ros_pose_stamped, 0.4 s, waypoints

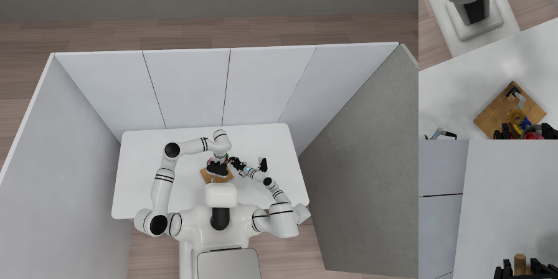R 426 -140 57, 66 50 -56, -52 -24 -82, 32. L 304 -32 239, -1 -1 -100, 34 94 -1, 50. Camera -120 43 1356, 48 -3 -88, -4 -100 1
right_pose: {position: {x: 0.4260, y: -0.1396, z: 0.0572}, orientation: {x: -0.765, y: 0.440, z: -0.184, w: 0.432}}
right_gripper: {position: 0.0317}
left_pose: {position: {x: 0.3036, y: -0.0321, z: 0.2387}, orientation: {x: -0.171, y: -0.985, z: 0.006, w: 0.004}}
left_gripper: {position: 0.0502}

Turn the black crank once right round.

right_pose: {position: {x: 0.3956, y: -0.1622, z: 0.0825}, orientation: {x: -0.767, y: 0.438, z: -0.185, w: 0.431}}
left_pose: {position: {x: 0.3035, y: -0.0320, z: 0.2384}, orientation: {x: -0.172, y: -0.985, z: 0.006, w: 0.004}}
left_gripper: {position: 0.0499}
